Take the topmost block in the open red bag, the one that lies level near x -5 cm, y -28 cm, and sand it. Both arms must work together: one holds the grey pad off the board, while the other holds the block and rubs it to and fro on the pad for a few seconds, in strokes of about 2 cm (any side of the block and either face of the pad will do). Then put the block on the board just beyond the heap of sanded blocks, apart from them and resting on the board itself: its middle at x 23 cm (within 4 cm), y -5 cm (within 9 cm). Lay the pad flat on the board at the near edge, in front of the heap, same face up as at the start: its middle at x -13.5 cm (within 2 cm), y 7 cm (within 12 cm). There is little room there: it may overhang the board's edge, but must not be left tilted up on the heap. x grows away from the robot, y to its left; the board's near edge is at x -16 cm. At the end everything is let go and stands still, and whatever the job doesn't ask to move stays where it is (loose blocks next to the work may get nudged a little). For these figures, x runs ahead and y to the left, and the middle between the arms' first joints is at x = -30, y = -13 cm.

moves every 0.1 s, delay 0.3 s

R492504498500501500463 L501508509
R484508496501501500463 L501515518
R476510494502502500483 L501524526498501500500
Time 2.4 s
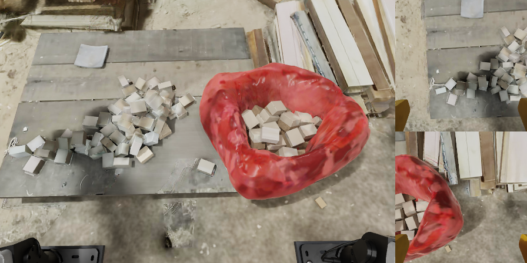C566 R594565307500589546600500500094 L416564305500587550600500500094

R474506492504504499500 L503529530497501500500
R475505492504506499500 L503530531497501500500
R477507493504507500500 L503529530
R477508493504508500500 L503529530498501500500
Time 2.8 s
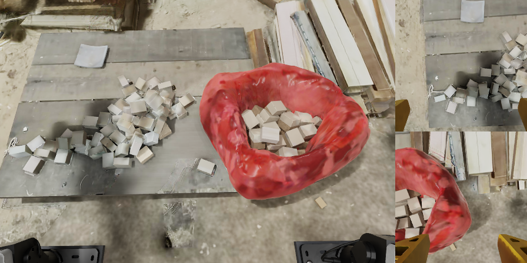C566 R588570306499590544600501502057 L416568311501586550600499500094

R478508493504508500500 L503528529
R478507493504508500500 L503529530497501500500
R478508494504509500500 L503530531497501500500
R478507495505509500500 L504529530497501500500
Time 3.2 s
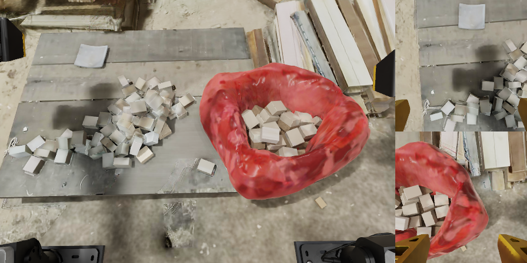C566 R578574304500589545600500500057 L416578322501587549600499499094

R478508495505509500500 L504530530497501500500
R479507495505509500500 L504530531498502500500
R480507495506509500500 L503528531
R480508497506509500500 L504527531
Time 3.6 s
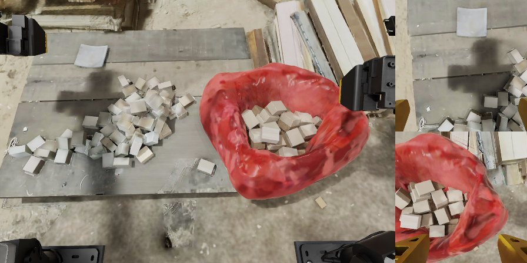C566 R568579301502589545600499498057 L417587333502588547600499498094

R479511498506509500500 L505526532499502500500
R480511499505509500500 L505524533
R481516500504509500500 L504523535
R482519502505508500500 L505521536502502500500
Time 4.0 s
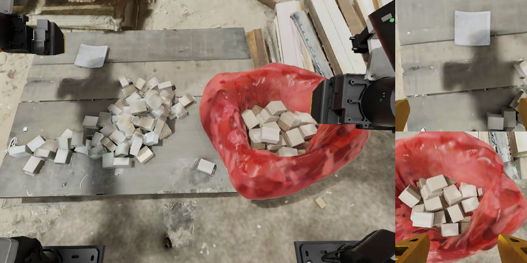C566 R560583298504588547600498495057 L417598342503589545600498496094

R483519502505507500500 L505520534
R487521503504506500500 L506523529
R491520504504506500500 L506522524
R494519504503505499500 L506520519
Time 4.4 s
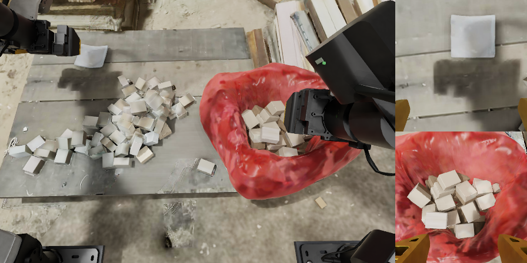C566 R552590297506587549599498490057 L418610351504590542600497495094

R496515504503503499500 L506519515
R497510504503502499500 L505516510
R498508504503502499500 L505516507
R497507504 L504515505
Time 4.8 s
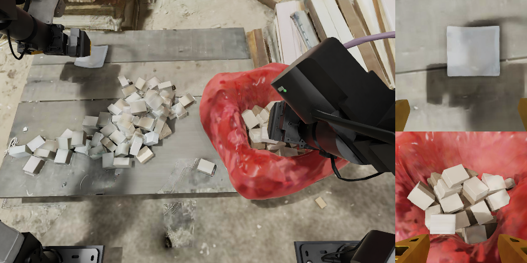C566 R549597297508586550599498486057 L419617358505590544600497494094

R498507504 L504515504
R498505503 L504517502
R498504503 L504517502
R498504503 L504517501
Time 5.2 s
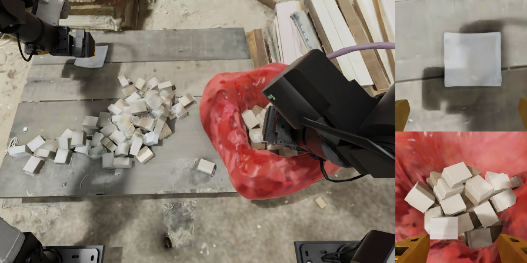C566 R548601298509586550599498485057 L420621361505589546600497494094

R498505503 L504516501
R498503503 L503513501
R499501503 L503511500
R499499503 L503508500
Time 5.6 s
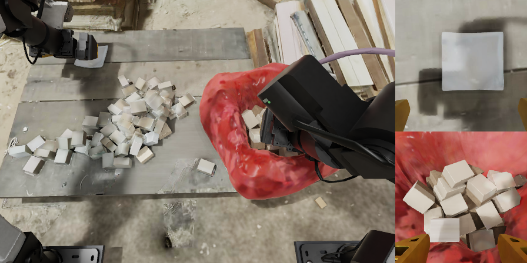C566 R547603298509586550599499485057 L420624362505589545600497494094

R500499503 L503507500
R500499503 L503507500
R500499502 L503507500
R500498503 L503507500
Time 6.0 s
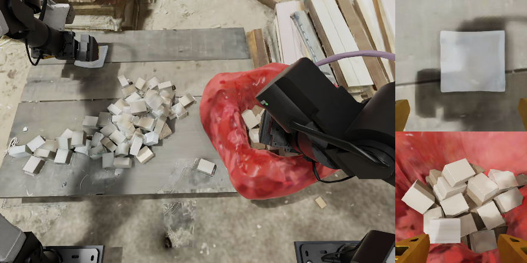C566 R547604298509586550599498484057 L421625362505589545600497494094

R499498503 L502506500
R499498503 L501505500
R499498503 L500502500
R499498503
R499498503
R500498502
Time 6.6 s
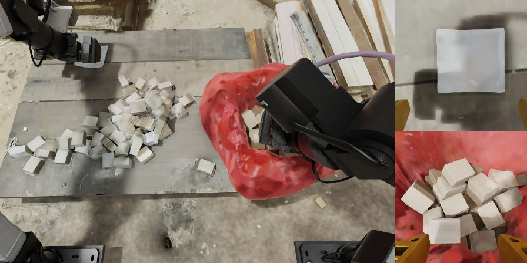C566 R547604298509586550599498484057 L421626362505590544600498494094

hold
hold
hold
hold
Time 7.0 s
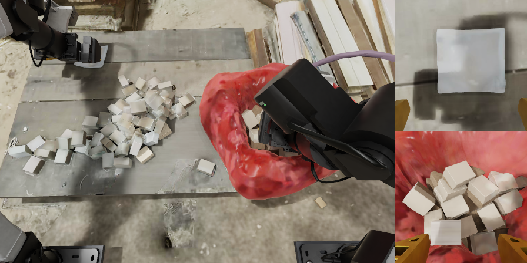C566 R547604299510585551599498484057 L421626362505590544600498494094

R495505502 L504508505
R490510504500499500500 L507514510
R488516504 L508520513
R490517503 L506518515
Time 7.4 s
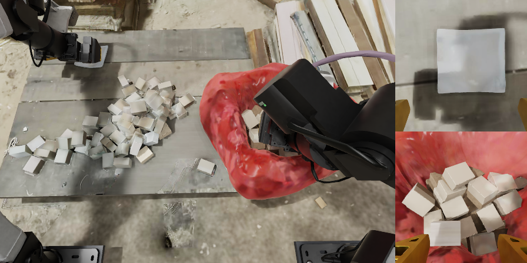C566 R547603299510585552599498484057 L421627362505589544600498494094

R494512501 L502506515
R497510500 L500497519503500500500
R499510500 L500491522504500500500
R500511500 L500492522504500500500
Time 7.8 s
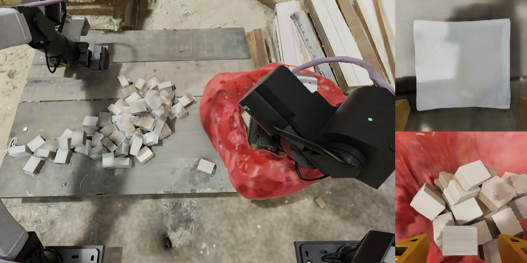C566 R543608301509585552599498485057 L424637363505591540600497494094

R500510500 L501494517
R500507500 L501495513
R500507499 L501494513
R501507499 L500495513
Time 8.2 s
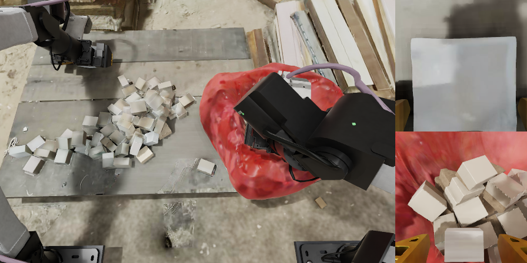C566 R542611301509585552599498485057 L424638367505591542600498494094

R501508499 L500496514
R501507500 L500497511
R501504500 L500497508
R501502500 L501497506
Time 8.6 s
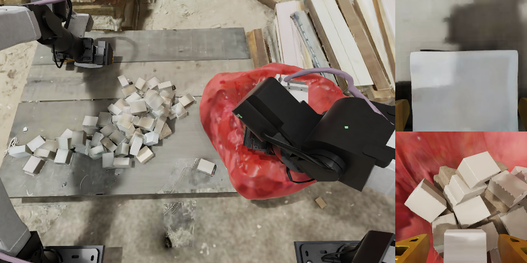C566 R542613301509585552599498485057 L424638370504590543600498494094

L501497505
L500497505
L500497504
L500496504
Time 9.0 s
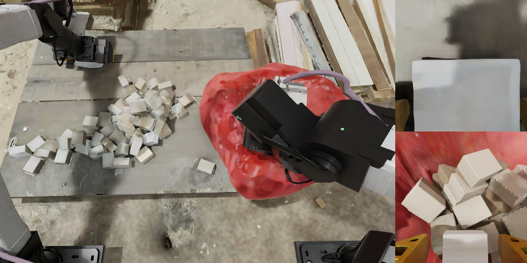C566 R542614301510585552599498485057 L424638371504590543600499494094

L500497504
L501497504
L500497504
L500497504
L500497504
L501497504
L501497504
L500497504
L500497503
R500500500500499500495 L500497503501500499495
R500500500500499500495 L501497503501500499495
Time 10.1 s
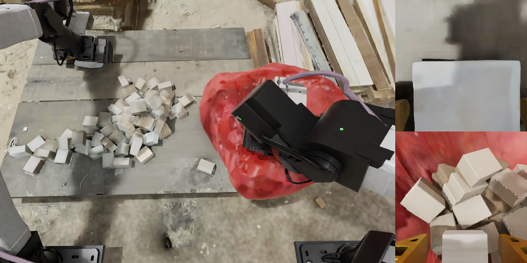C566 R542614301510585552599498485057 L424638372504590543600499494094

R500500500500499500492 L501497503500500499492
R499499500500499501492 L501497503500500499492
R499499500500499501492 L501497503501500499492
R499499499500499500492 L501497503501500499492
R499499499500499500492 L501497503501500499492
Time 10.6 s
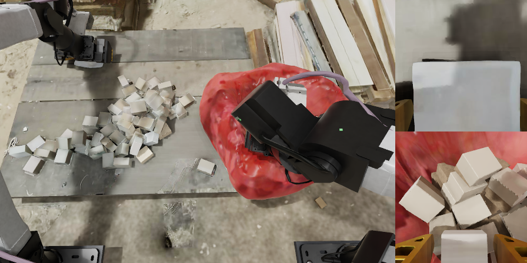C566 R542615301510585552599498485048 L424638372504590543600499494085

R499499499500499500492 L501497502501500499495
R500499500500499500492 L501497503501500499495
R500499500500499500492 L501497502501500499506
R500499500500499500495 L501497502
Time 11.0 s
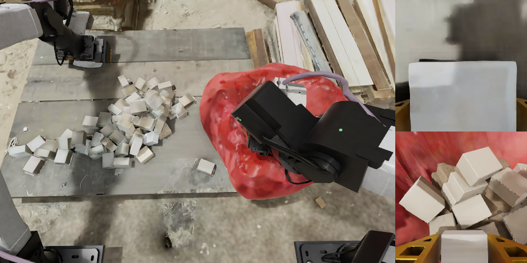C566 R542615301510585552599498485036 L424638372504590543600499494080

R499499500500499500495 L501497502
R499480498500499500506 L500486489
R499461497 L499474476
R496448503502499507500 L499463465
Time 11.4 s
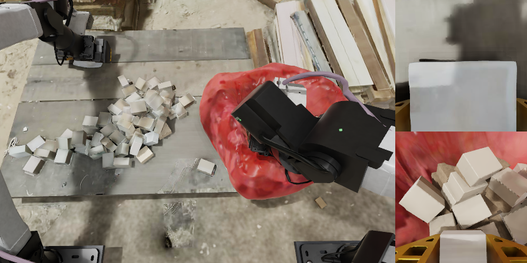C566 R542615301510585552599498485034 L424638372504590543600499494080

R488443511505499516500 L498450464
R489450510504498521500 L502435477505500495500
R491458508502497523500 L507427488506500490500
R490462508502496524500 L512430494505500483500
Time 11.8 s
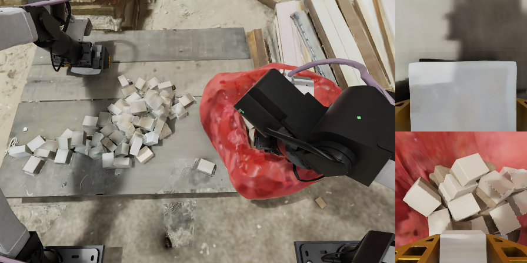C566 R543607300510586550599497485034 L424637363504592539600498495080

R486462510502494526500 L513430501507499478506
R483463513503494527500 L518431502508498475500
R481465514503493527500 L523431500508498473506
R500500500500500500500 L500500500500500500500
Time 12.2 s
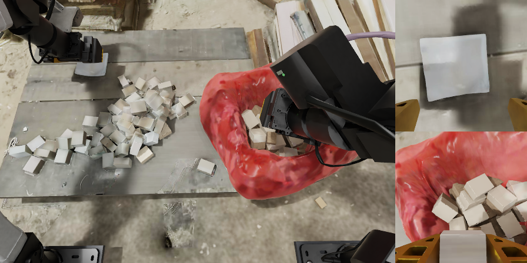C566 R542597304494585552597517483034 L427623357512592536599489495076

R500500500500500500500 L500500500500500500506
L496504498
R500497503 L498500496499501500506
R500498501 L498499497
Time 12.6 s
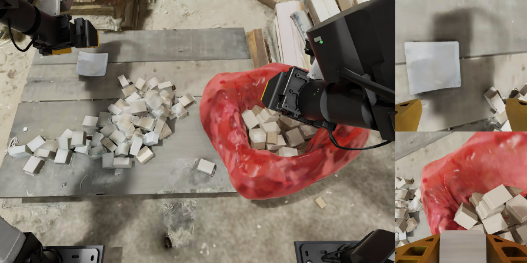C566 R541593307481582554593532484034 L431614357525589538596474498072

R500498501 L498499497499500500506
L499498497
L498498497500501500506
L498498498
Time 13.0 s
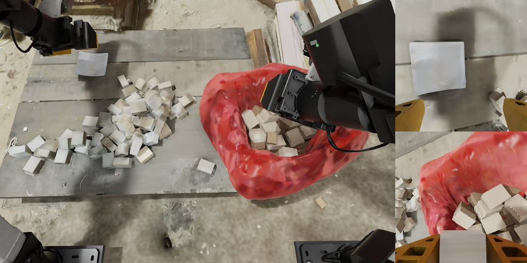C566 R541593307482582554593532484034 L430615357524590538597475499067

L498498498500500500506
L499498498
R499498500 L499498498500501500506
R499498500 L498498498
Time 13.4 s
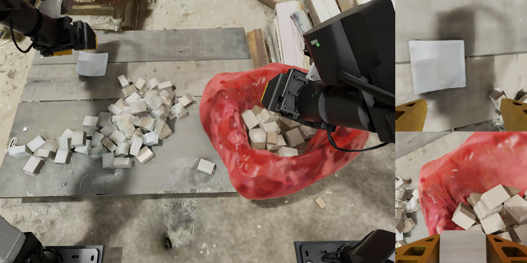C566 R541593308482582554593532483034 L430615357524590537597475499062

R499498500 L498498499500501500506
R498499500 L498498499
R498498500 L498498499500501500506
R499499500 L499498499
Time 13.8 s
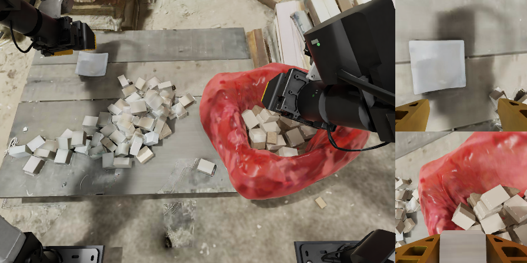C566 R541593308482582554593532483034 L430615357524590537597475499058

L498498499500501500506
L499497500
L499497500501501500506
L499497500
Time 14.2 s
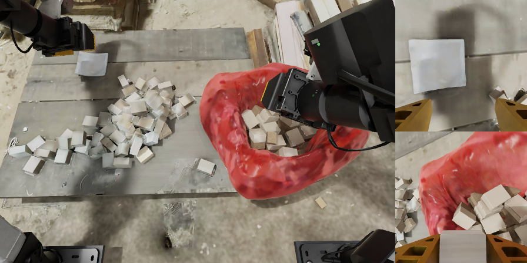C566 R541593308481582554593532483034 L430615357524590537597475499053

L498497500501501500506
L498497500
L499497500501501500506
L499497500
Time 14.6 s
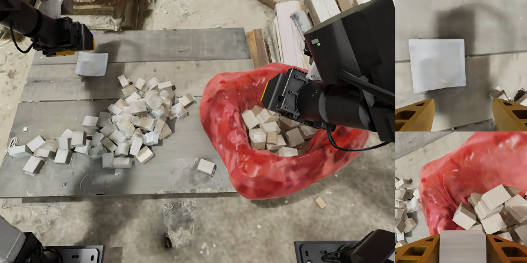C566 R541593308481582554593532483034 L430616357524590536597475499049

L499497500501501500506
L499497500
L499497500501501500506
L499497500
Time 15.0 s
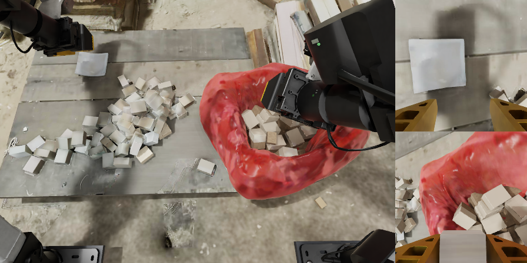C566 R541593308481582554593532483034 L430616357524590536597475499044

L500497500501501500506
L501497500
L501497500501500499506
L501497500
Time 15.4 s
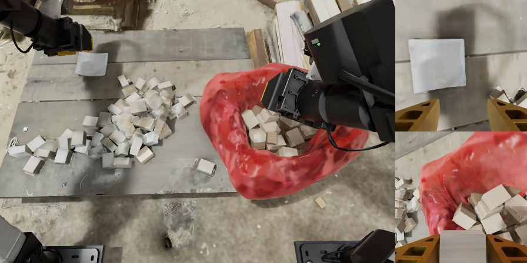C566 R541593308481582554593532483034 L430616357524590536597475498040

L501497500501500499506
L501497499
L501498499501500499506
L501498499
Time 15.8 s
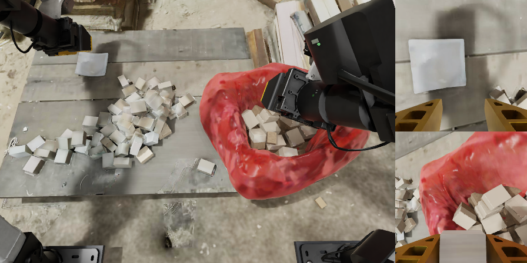C566 R541593308481582554593532483034 L430616357524590536597475498035

L501498499500500499506
L501498499
L501497500501500499506
L501497500
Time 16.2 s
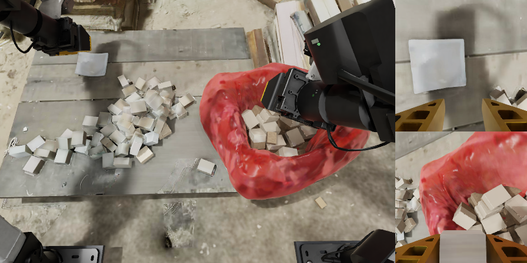C566 R541593308481582554593532483034 L430616357524590536597475498031

L501497499501500499506
L501498499
L501498499500500499506
L501498499
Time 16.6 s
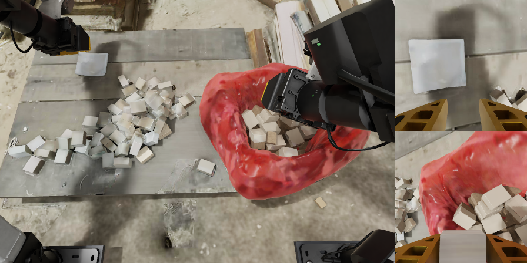C566 R541593308481582554593532483034 L430616357524590536597475498026

L501497500501500499506
L501497500
L501497500501500499506
L501498499
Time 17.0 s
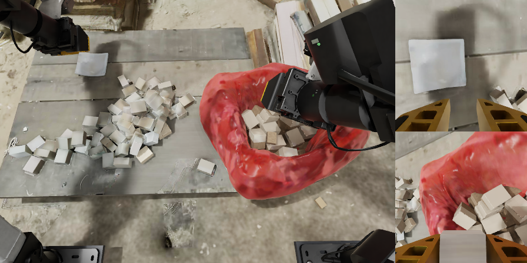C566 R541593308481582554593532483034 L430616357524590536597475498021

L501497499501500499506
L501498499
L500498499500500500506
L500498499
